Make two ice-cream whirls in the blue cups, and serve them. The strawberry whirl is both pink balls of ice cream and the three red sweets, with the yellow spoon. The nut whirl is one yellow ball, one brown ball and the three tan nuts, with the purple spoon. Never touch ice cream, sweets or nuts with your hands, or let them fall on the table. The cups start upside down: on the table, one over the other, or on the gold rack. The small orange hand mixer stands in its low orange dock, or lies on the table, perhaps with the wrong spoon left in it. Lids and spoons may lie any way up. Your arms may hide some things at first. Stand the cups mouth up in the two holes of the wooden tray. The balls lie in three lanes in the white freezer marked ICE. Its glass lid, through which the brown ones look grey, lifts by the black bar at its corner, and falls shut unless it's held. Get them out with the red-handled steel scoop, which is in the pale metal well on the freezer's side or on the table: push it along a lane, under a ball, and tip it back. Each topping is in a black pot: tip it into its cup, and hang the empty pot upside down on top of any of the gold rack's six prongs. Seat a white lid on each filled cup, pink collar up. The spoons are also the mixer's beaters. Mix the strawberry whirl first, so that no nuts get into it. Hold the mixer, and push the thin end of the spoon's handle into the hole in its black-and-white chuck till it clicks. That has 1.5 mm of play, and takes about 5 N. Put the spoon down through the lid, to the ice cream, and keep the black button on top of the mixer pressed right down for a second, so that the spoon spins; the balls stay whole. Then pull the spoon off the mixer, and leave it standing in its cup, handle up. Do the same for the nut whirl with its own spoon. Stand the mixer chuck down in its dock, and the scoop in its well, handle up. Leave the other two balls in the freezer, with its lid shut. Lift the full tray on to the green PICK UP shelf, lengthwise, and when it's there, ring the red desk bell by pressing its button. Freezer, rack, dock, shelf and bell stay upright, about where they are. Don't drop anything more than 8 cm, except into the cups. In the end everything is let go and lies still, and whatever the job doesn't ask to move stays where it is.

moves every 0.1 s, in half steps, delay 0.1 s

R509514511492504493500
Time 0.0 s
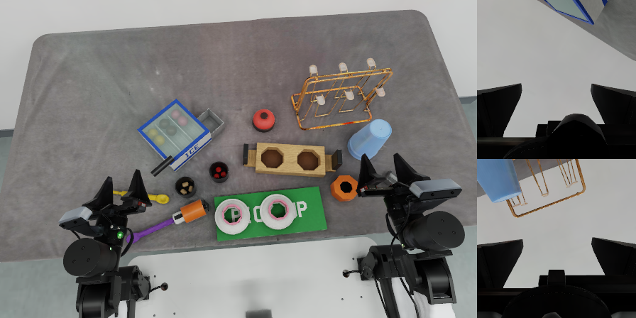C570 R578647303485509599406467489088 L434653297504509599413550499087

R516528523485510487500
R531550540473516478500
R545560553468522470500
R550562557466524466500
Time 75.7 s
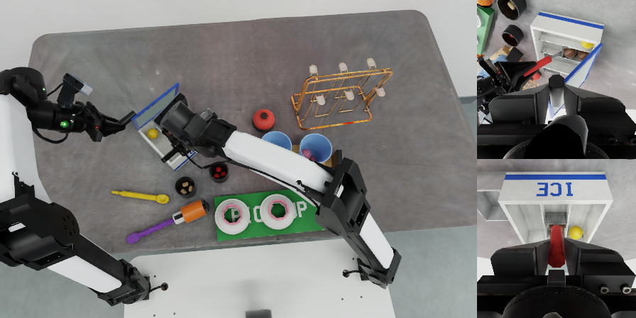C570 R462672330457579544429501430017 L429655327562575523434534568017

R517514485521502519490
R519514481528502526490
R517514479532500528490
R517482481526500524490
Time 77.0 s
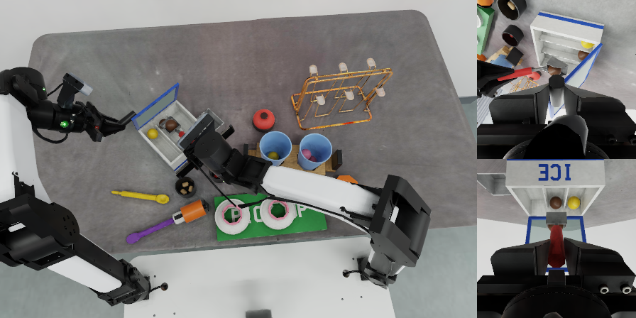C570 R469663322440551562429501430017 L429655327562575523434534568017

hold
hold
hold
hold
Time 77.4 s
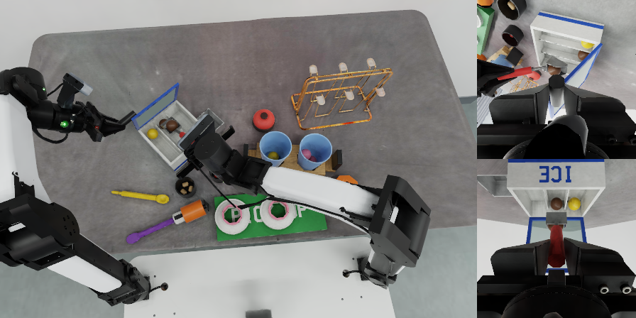C570 R469663322441552562428501430017 L429655327562575523434534568017

R517490485500506500490
R532480472500512500490
R553464451498522500490
R568456438496528500490
R587460436494532498490 L511508487511500513500
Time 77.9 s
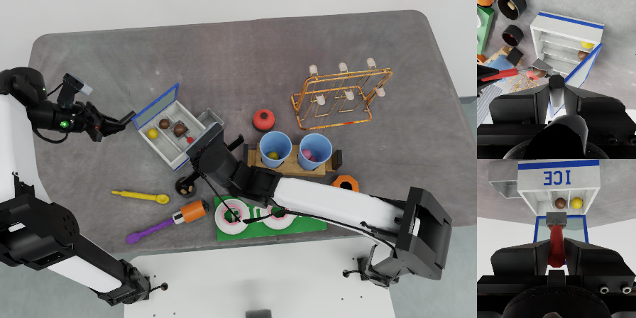C570 R476658314447552567422501437017 L429655327562575523434534568017

R598468440496536498490 L524518474524500524500
R610478449498538496490 L528530466534498536500
R613482453500536496490 L530538466537498541500
R619488462502536498490 L526544470539498543500
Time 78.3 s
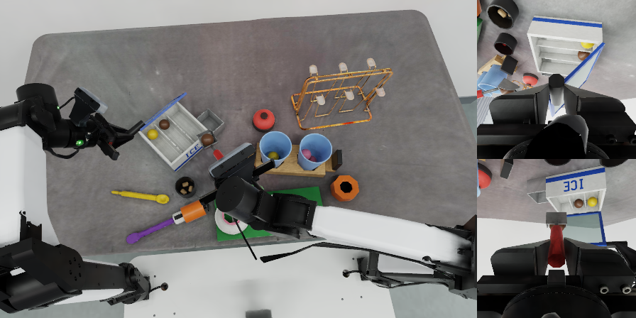C570 R494651302461553575411500454017 L435658322551578536431513571017

R625494466504536498490 L524548474541498545500
R626502470504538496490 L520554477541498545500
R624506472502538496490 L515556481541496545500
R601502487490532493490 L509556487539496543500
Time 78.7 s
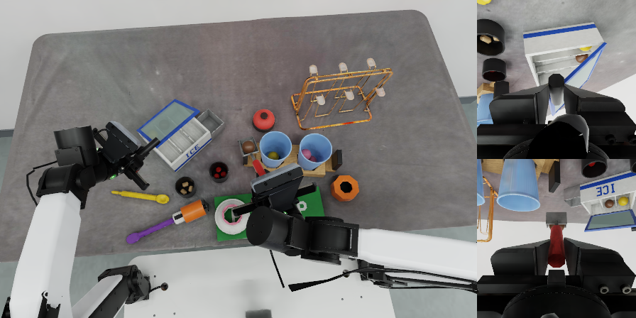C570 R516649294477553582404500473017 L441666315532576556433476570017

R578494501479524491490 L505554490537496541500
R543484519463514489490 L500548494532496534500
R520478529449506489490 L496540500526494530500
R506480532441500486490 L492534501524494528500
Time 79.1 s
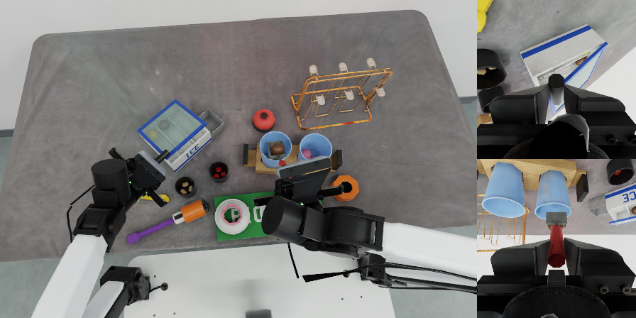C570 R526647296489567574401499487017 L445675312518567572440449562017

R506482528439496484490 L492532503524494528500
R509486521445494486490 L490532503526494528500
R509488515451494487490 L490530505526494526500
R510496505469496490490 L487516507519492519500
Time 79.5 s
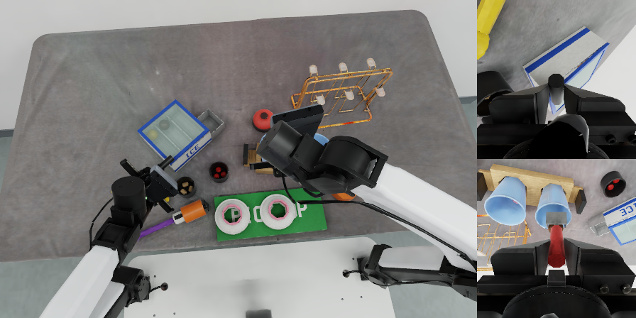C570 R525641303493589546401499487017 L446682311510559580449434555017

R510504495485496491490 L485500507511492511500
R511504491494496494490 L486502503505494508530
R508502497 L486502503503494508530
R506502496 L478500505503488508519
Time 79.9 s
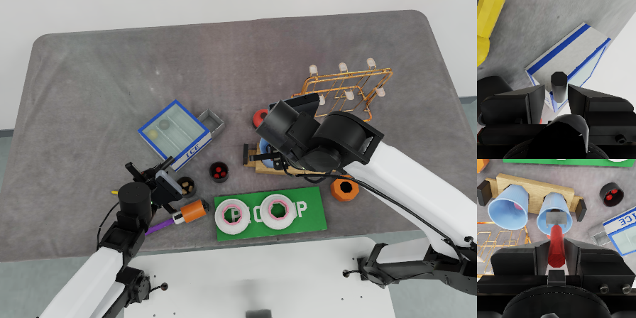C570 R526641304495593538401500486017 L447683311511556582452430553035

R506502496 L472498506505484510500
R506502496 L474498504505486508500
R504502498 L480498503504490506500
L488498501502494504500
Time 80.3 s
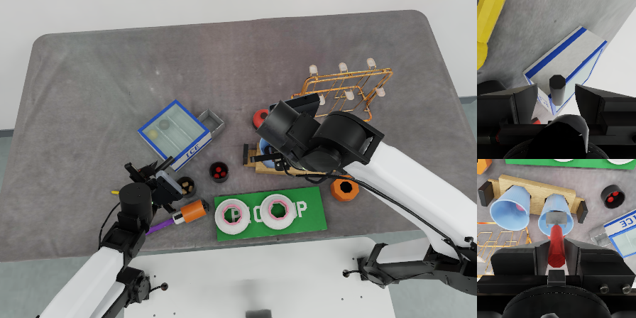C570 R526641304496593537401501485017 L446683311507555583452428551046

L491484483
L494468466
R501496492514500501490 L505466448492500493528
R501494482530500504490 L514470441487500487528
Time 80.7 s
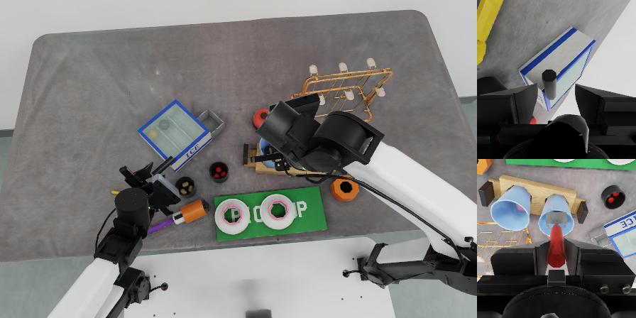C570 R527642303496593537401502485017 L445678308505552585452426548052

R469490508539488511490 L544502465474504470516
R435492536539476515490 L571532491463506453500
R410504562531468512490 L590542506462508441500
R401512570523462510490 L597534513466506438500
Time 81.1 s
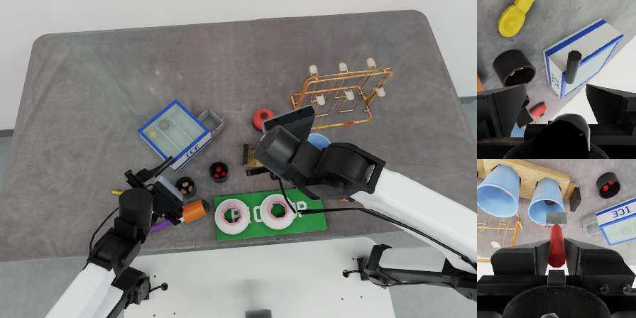C570 R520642304487583554403501475017 L454680303519564574441447561074

R405530576516460507490 L599528517468506438500
R411540574510460507490 L599524519468508438500
R419548577508462507490 L583516516474508446500
R425552577510462507490 L567510513479506456500
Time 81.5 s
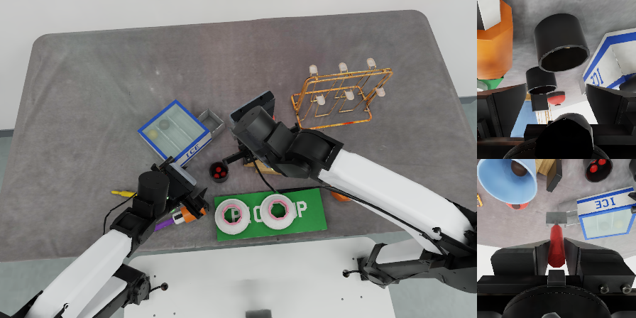C570 R505650318472579555412501453017 L471689305547567557432486572074

R435554574510462507490 L538502509490502473500
R441554570510464507490 L516496505497500488500
R452540555508472507490 L506494502
R457526541506478506490
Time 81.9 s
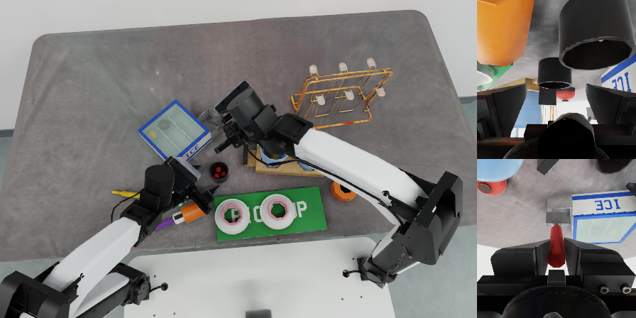C570 R495663332461577550423502436017 L478690306557563552432501573074

R468502522505486508490
R479492511503492508490
R486488505504496506490
R488490503502498506490
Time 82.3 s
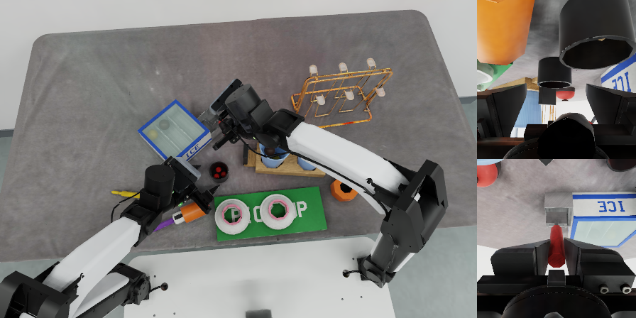C570 R492666336457576548428502431017 L478690306557563552432501573074

R488490505
R488490503
R492494503
R494498502
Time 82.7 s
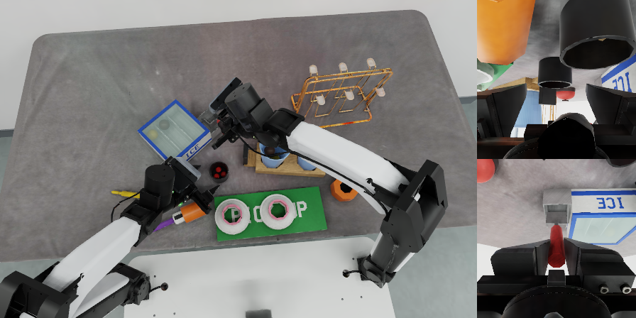C570 R491665336455575548428502430017 L478690306558563552432502573074

hold
hold
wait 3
R500516500
R500532502500498500490
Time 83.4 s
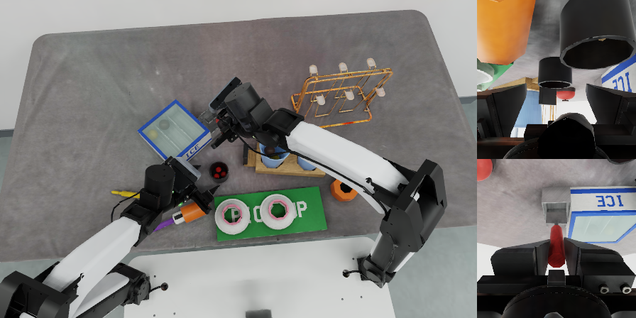C570 R491665336454575548428501430017 L478690306558563552432502573074

R500544502
R502540502500496498490
R500530502
R500520502
